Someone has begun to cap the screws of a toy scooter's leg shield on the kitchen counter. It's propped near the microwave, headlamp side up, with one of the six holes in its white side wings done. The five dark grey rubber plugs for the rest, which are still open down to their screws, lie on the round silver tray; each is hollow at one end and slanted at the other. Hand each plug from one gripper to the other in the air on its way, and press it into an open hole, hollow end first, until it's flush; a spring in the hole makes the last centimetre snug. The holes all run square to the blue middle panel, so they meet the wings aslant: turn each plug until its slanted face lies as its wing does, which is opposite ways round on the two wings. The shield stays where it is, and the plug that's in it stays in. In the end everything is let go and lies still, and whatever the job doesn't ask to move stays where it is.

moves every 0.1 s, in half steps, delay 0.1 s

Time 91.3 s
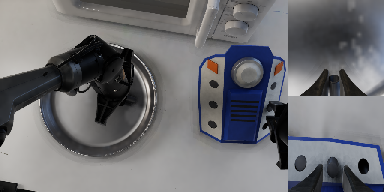C577 R563700289487583555493554416024 L488721301512599496536499593013

R493494497
R493496497
R496498499
hold
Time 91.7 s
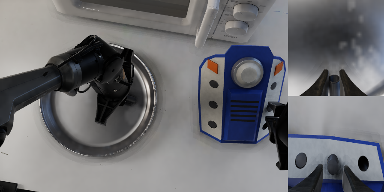C577 R562699289486582555493555417024 L488721301512599496536499593013

hold
hold
R503504504500500500476 L498496500
R503508508500500498476 L498492500
R506512509500500498489 L498488498
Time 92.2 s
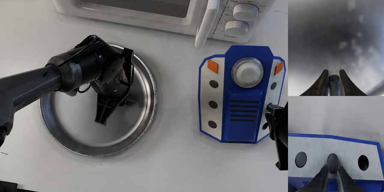C577 R562699289486582555493555416005 L488721301512599496536499593013

R506516509 L498482498
R508518511 L498476498
R508516509 L498476500
R508518509 L500470502
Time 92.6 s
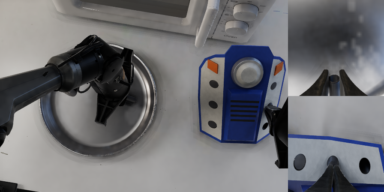C577 R562700290486582555494555417000 L488721301512599496535499594013

R506520509 L500466500
R505520507 L500466502
R503518508 L500464502
R503518508 L498464502
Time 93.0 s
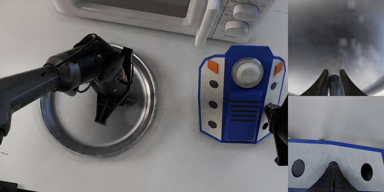C577 R562702291487582556494555417000 L488720301512599496535500594013

R503516506 L498466502
R500500500500500500500 L500500500500500500500
R500500500 L500500500
hold
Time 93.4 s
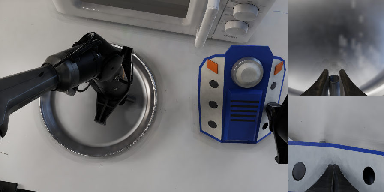C577 R563703292487582556493556417000 L488719301512599495535500594013

L498494500
L500494500
L500494500
R499478492502498502530 L506458491497502492500
R495454481503498504530 L513422481495504485500
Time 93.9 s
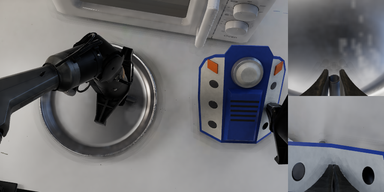C577 R563702292487582556494556417008 L489719301512599495534501594013

R468436481503500518521 L523404471493508473500
R445428487503504528500 L530404464489510463500
R429434498500506535500 L530418464491510461500
R421442502498506537500 L526432465491508463500
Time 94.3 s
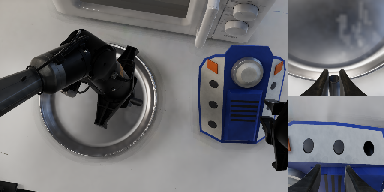C577 R555692288477579557487555418029 L494705296529595490539498592013

R434454504500504533500 L519444472495506470500
R434456504500502533500 L520444478497504470500
R428452505498502535500 L521442482500504467500
R432454504498502533500 L520444486501504469500
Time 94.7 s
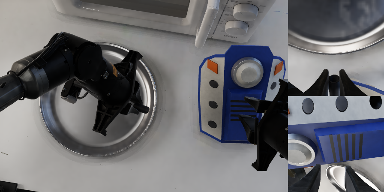C577 R546687288466576555478551417029 L497699291541590485541496591013

R429452500496500533500 L521442490504502467500
R426450495496500533500 L521438492506500464500
R430452496495500531500 L517442495507500468500
R423444489492498536500 L518432497508500464500
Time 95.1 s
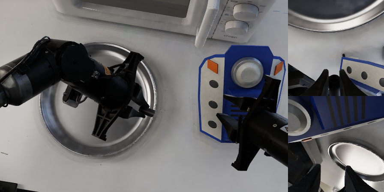C577 R534680288453571552471543415029 L500692288555582485541489591013

R414438483489496541500 L518424497509498460500
R406428472486494545500 L518414501512496455500
R403426466484494546500 L517410503514494455500
R427450480489496532500 L511434504512496467500
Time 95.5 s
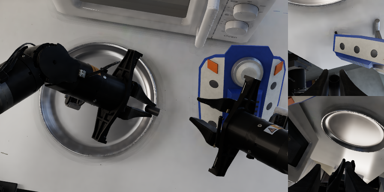C577 R521672284438563546466531411029 L503682287571570488536478590013

R455476496495500519500 L505458505509498482500
R475494508499502508500 L501476504505498491500
R484502515 L497482505503498495500
R487506519 L496484503
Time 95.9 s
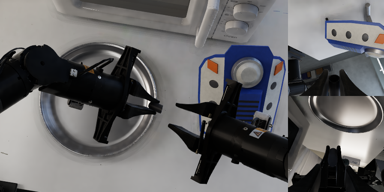C577 R513668281430558541466524409029 L504677288577563491533472590013

R489508520 L496484503
R489506518 L498486502
R495504515 L498492502
R498502513 L500496500
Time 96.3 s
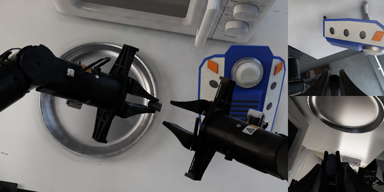C577 R511669283430558541466523409029 L504676288578562493532470590013

R500500510
R500500510
R500500510
R500500510
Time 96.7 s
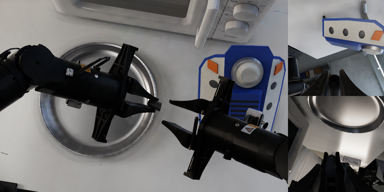C577 R511669283430558542465523409029 L504675288578562493532470590013

R501500508
R501498506
hold
hold
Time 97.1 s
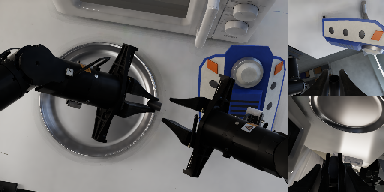C577 R511670284430558543464523410029 L504675288578562493532470590013

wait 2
R490498502497504505500
R482500503494508509500
R484500503494508509500
R487504504495506507500
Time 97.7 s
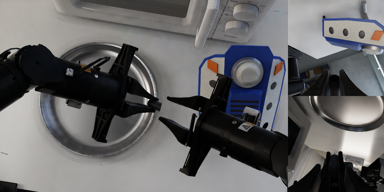C577 R509669284430556543462522410029 L504675288578562493532470590013

R489510504496504503500
R487514504
R487516504
R489516504
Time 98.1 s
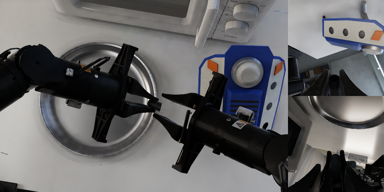C577 R507670286430555544459520411029 L504675288578562493532470590013

R489514504
R494512501
R498508498
R499506496
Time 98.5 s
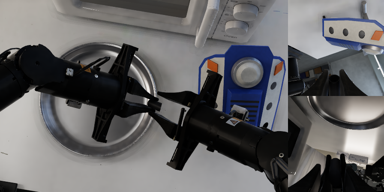C577 R505671287430555545459520411029 L504675288578562493532470590013

R499506496
R499506496
R499506496
R499504496
R499504496
R502504498
hold
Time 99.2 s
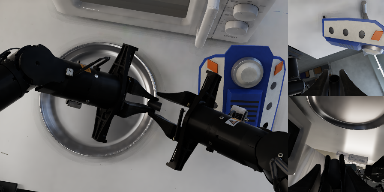C577 R505672287430556544460520411029 L504675288578562493532470590013

hold
hold
hold
R500500500500500500479
R500500500500500500479
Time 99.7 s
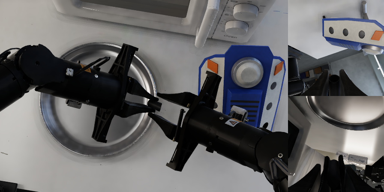C577 R505672286430556544460520411024 L504675288578562493532470590013

R500500500500500500489
hold
hold
hold
R500500500500500500505
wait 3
L500500500500500500538
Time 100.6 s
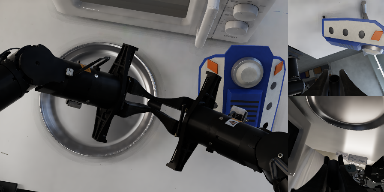C577 R505672286430556544460520411013 L504675288578562493532470590013

L500500500500500500538
L500500500500500500525
L500500500500500500506
hold
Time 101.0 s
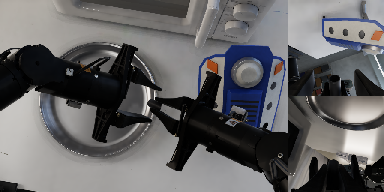C577 R505672287430556544460520411013 L504675288578562493532470590049

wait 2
R530492495503500493500 L472504505507504507500
R557484490508502488500 L445508508514510512500
R553484489508502488500 L446510507514508512500
R559498488509500482500 L451524499517516517500
